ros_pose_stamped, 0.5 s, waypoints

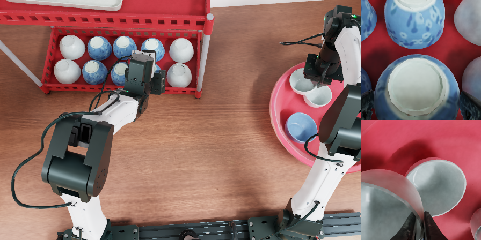R 398 -395 102, -10 -16 -98, -39 -90 18, 6. L 480 105 57, 70 -13 -71, -15 -99 4, 72. Camera 33 38 899, 33 -2 -95, -6 -100 0
right_pose: {position: {x: 0.3980, y: -0.3954, z: 0.1019}, orientation: {x: 0.974, y: -0.205, z: -0.031, w: 0.087}}
right_gripper: {position: 0.0059}
left_pose: {position: {x: 0.4801, y: 0.1046, z: 0.0572}, orientation: {x: 0.922, y: -0.061, z: 0.380, w: 0.046}}
left_gripper: {position: 0.0721}

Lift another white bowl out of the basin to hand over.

right_pose: {position: {x: 0.4009, y: -0.3959, z: 0.1078}, orientation: {x: 0.974, y: -0.209, z: -0.018, w: 0.081}}
right_gripper: {position: 0.0000}
left_pose: {position: {x: 0.4867, y: 0.1032, z: 0.0604}, orientation: {x: 0.919, y: -0.062, z: 0.386, w: 0.046}}
left_gripper: {position: 0.0832}
